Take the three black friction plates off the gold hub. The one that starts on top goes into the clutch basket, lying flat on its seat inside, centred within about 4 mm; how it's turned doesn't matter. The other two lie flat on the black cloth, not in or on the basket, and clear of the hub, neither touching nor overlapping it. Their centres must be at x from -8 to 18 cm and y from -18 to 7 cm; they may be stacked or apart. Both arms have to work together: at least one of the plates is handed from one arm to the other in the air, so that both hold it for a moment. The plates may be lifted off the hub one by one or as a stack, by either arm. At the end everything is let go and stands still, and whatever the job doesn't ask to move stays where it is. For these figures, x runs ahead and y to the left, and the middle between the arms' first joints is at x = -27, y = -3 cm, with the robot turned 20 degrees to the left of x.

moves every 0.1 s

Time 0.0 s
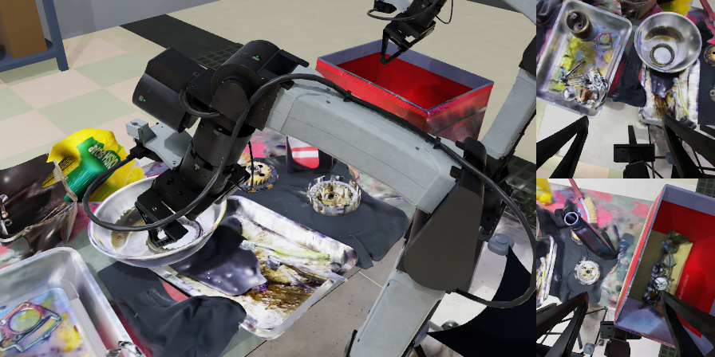C535 R570614529462590522556503583098 L474613381462589524553500585098

R495504495501495499460
R490508490501491497460
R483514482502484495460
R477517478503479495461
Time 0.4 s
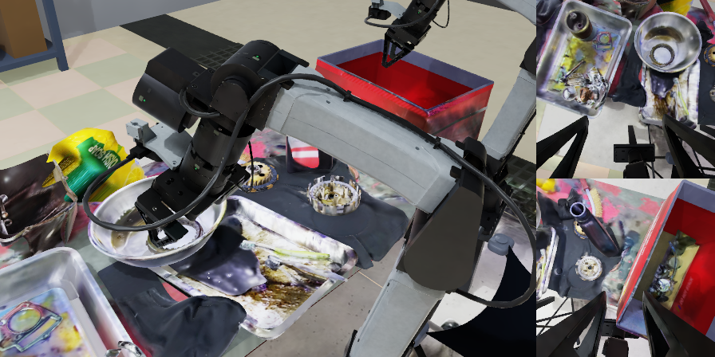C535 R567617525463591518547502588040 L474613381462589524553500585098

R475520478504476494470
R474520479505476494489
R473520479505475494500
R472521479505475494500
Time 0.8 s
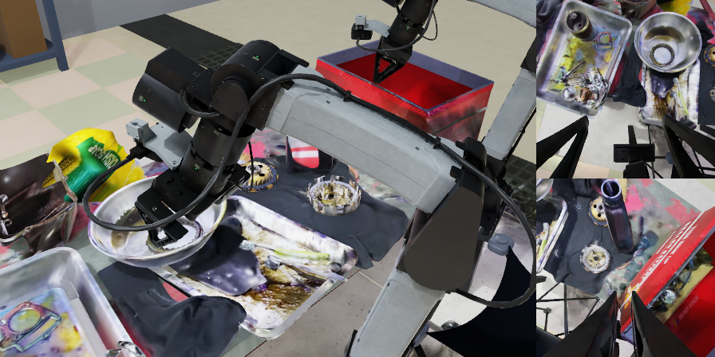C535 R560624516466593510522498597021 L474613381462589524553500585098

R472521479505475494500
R473521479505475494500
R473521479505475494500
R473522478505475494500
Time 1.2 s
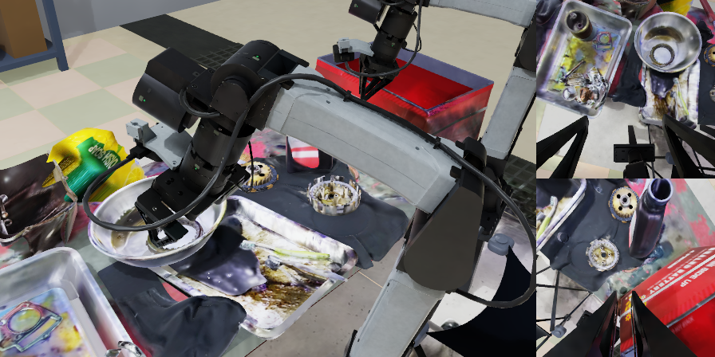C535 R552630508470595505496494600021 L474613381462589524553500585098

R473522477505475494500
R474522477505474493500
R474522477505474493500
R474521477505474494500
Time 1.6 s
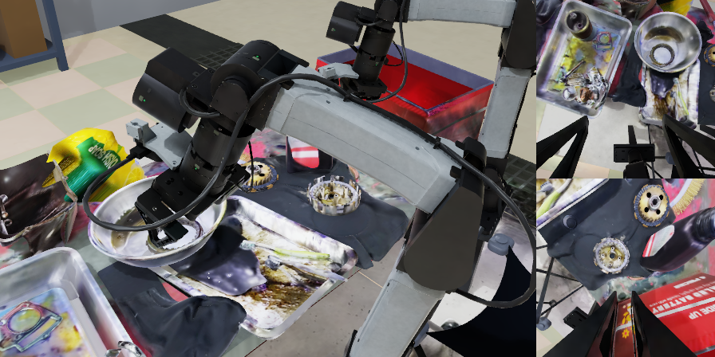C535 R545639500479598501469492595021 L474613381462589524553500585098

R472518477504474495500
R471515477504474496500
R470517481504474495500
R471520485504474494500
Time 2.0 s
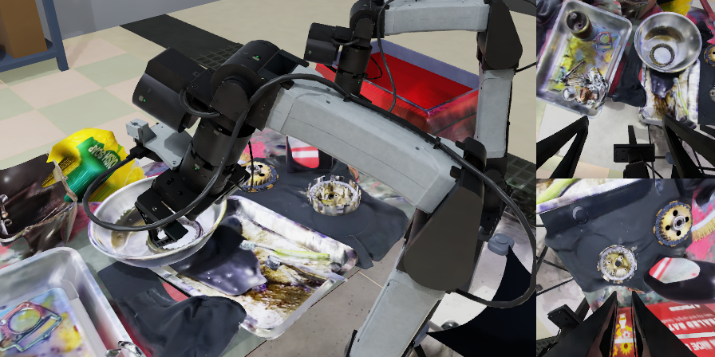C535 R536646492485599499445493583021 L474613381462589524553500585098

R470525493505474492500
R470527499505474491500
R471529504505476491500
R474530507505477490500
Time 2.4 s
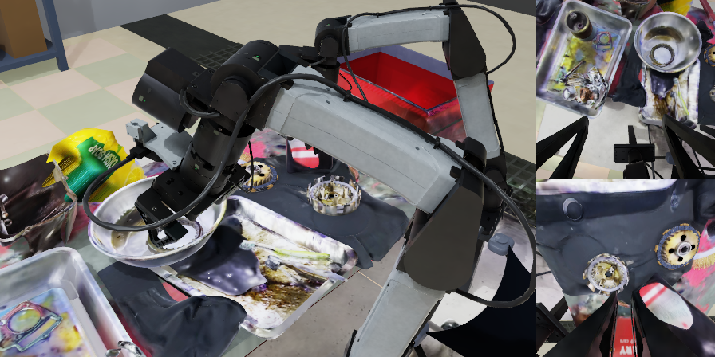C535 R525655492493600500427494568021 L474613381462589524553500585098

R480525506504481491500
R481525510503487493500
R482526513502493495500
R481526516501496497500
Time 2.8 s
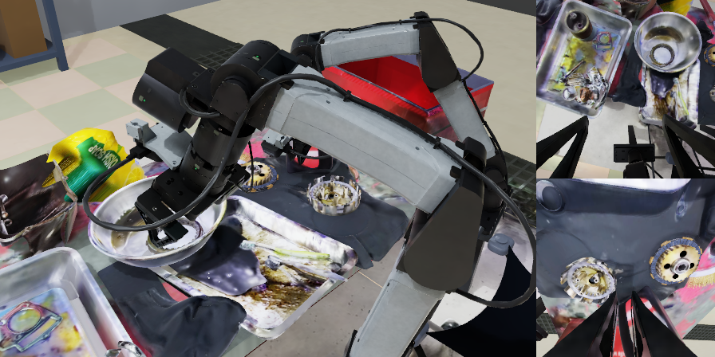C535 R517664495497600503419496559021 L474613381462589524553500585098

R485522513500498498500
R486519514500500499500
R487515512
R486514511500500500500
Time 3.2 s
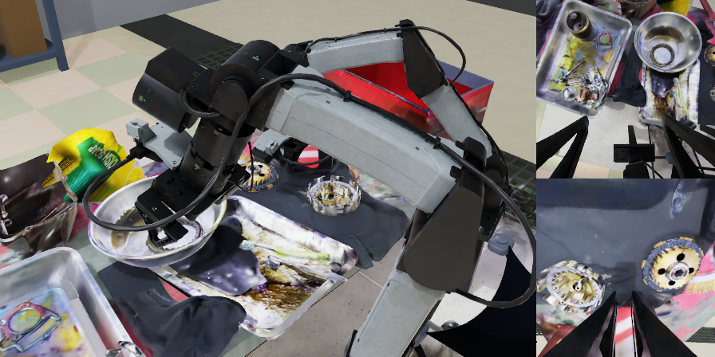C535 R513669498498600503419497559021 L474613381462589524553500585098

R489514509500501499500
R492513508
R493511507
R494510506
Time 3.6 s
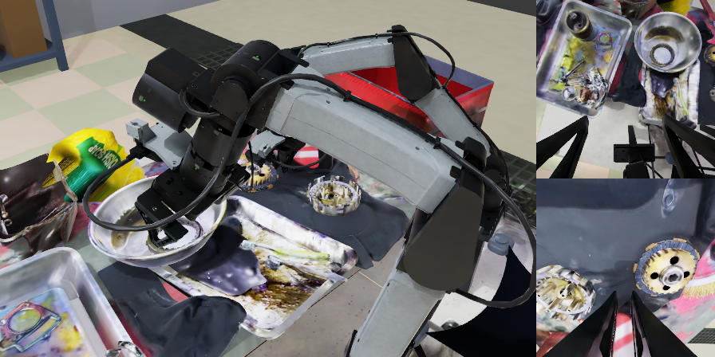C535 R509672501497600503420496560021 L474613381462589524553500585098

R496510506500500499500
R497510505
R496511505500501499500
R498510504
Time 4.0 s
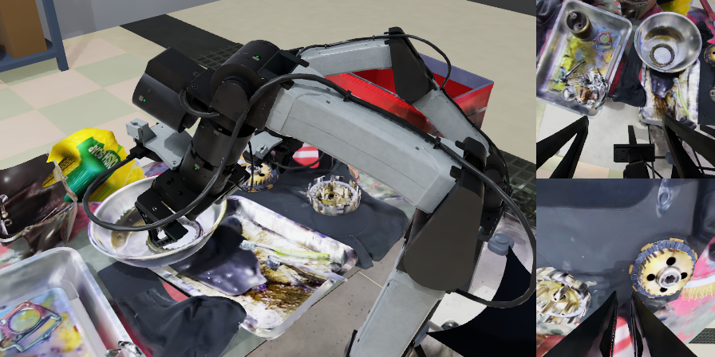C535 R507674502496600503421495561021 L474613381462589524553500585098

R499509503
R500505502
R500504502
R501504502
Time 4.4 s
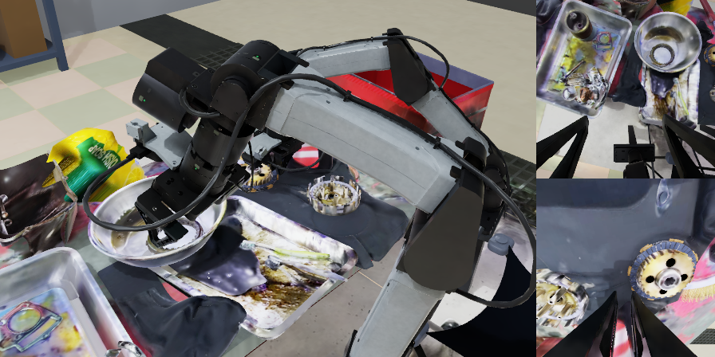C535 R507675502496600503421495561021 L474613381462589524553500585098

R501504502
R501504502
R501504502
R501504502
R501504502
R502504501
R502504501
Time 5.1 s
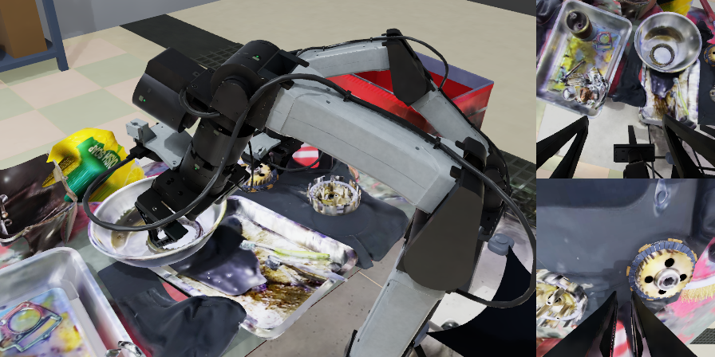C535 R507675503496600503421495561021 L474613381462589524553500585098

R502503501
R502503500
R502502500
R502502500
R502502500
R503503500
R503503500
R503503500
R503503500
R503503500
R503503500
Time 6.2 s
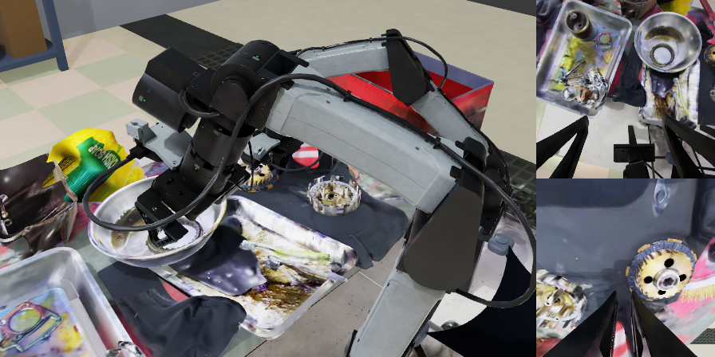C535 R506675503496600503421495561021 L474613381462589524553500585098

R503502500
R503501500
hold
hold
hold
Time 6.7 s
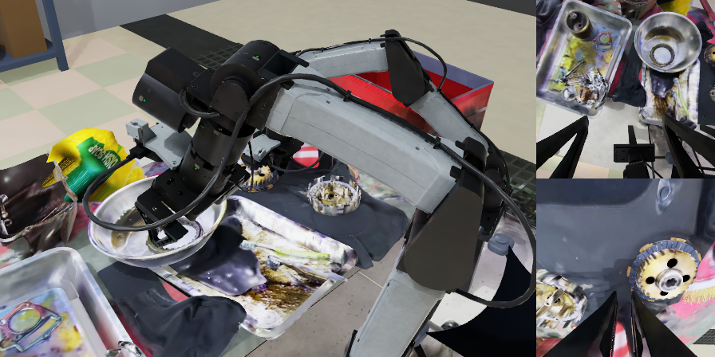C535 R507676503497600503421496561021 L474613381462589524553500585098

R497505501500501499484
R492511501500502500484
R490515502500503500494
R492516502500504500505
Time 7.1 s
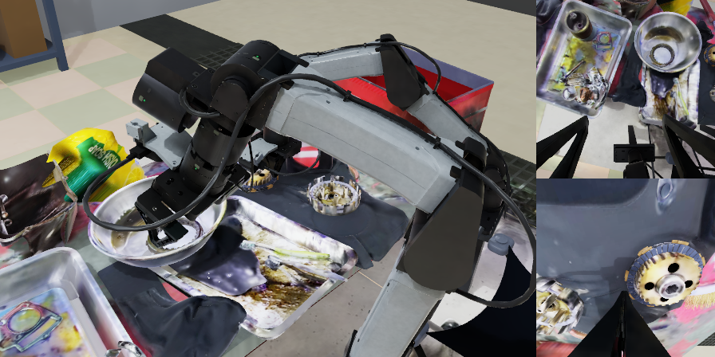C535 R506679503499600503421497562000 L474613381462589524553500585098

R492512502500504501505
R491508502500504502505
R490504502500503503500
R489503502500502504500
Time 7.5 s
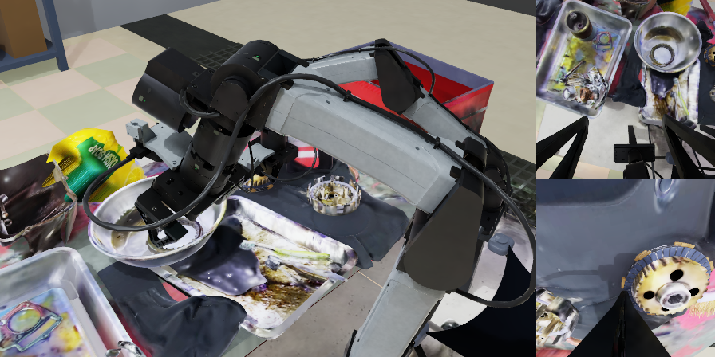C535 R504682504499600503423497563000 L474613381462589524553500585098

R492503501500502503500
R494504500
R495506500500502501500
R497507499
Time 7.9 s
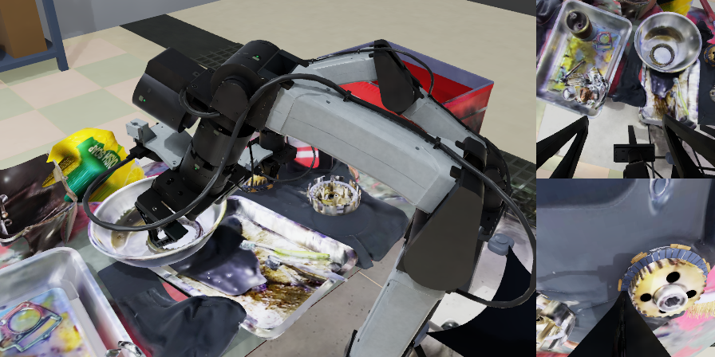C535 R503683504498600503423496564000 L474613381462589524553500585098

R498509499500501499500
R498509499
R498508499
R500508499
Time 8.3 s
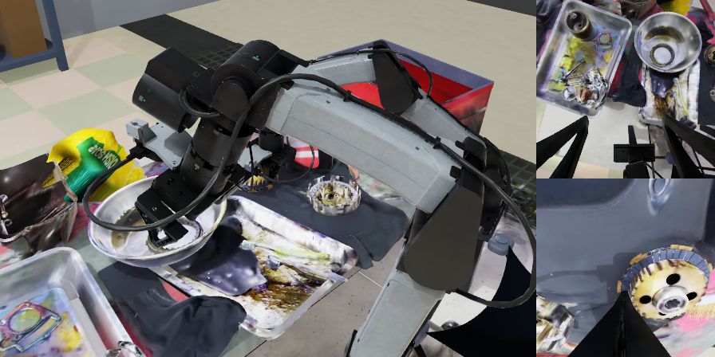C535 R503683504498600503423496564000 L474613381462589524553500585098

R500508499
R500508499
R500508499
R500508499
R500508499
R501508499
R501508499
R501508499
R501508499
R501508499
R501508499
R501507499
R501507500499500499508
R501507500499500499508
R501507500499500499506
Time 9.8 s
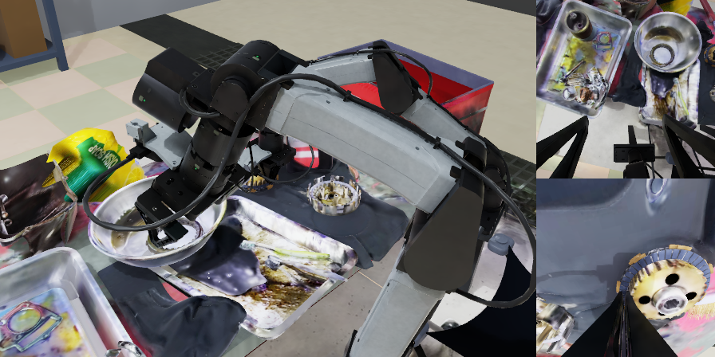C535 R503683504498600503424496564006 L474613381462589524553500585098

R502507498
R502507498
R501507499
R501507499499500499507
R501507499500500499507
